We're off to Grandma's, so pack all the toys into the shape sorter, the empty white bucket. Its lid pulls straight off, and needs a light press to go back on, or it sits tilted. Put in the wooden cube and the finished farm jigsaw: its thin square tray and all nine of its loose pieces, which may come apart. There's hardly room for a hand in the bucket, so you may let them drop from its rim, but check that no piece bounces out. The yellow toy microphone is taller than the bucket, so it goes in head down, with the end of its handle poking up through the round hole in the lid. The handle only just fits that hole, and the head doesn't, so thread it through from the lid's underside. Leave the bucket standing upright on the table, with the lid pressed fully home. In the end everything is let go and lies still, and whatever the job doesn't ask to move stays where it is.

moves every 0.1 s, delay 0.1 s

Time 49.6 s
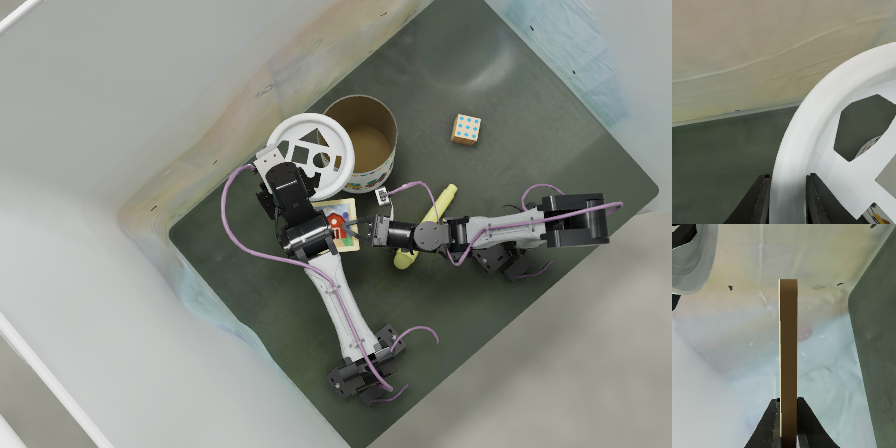C584 R502814286402513518514599506004 L466797311464573558585501552016

R512479533499515495496 L476486469500498499490
R509480525499512497496 L481485474
R509484527499512496496 L482479475502499501490
R511490531498513493496 L482477475502500501490
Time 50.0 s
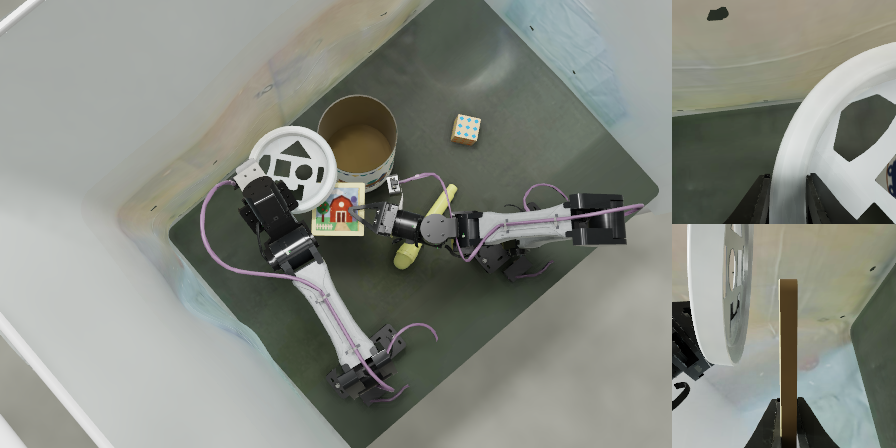C584 R506807294405513530515599505004 L457797303462575554582501557016

R514486539498515493496 L476476471502499501490
R511486529498511496496 L481478476
R510489530498511496496 L482478477502499501490
R511496533497511494496 L482478476502500501490
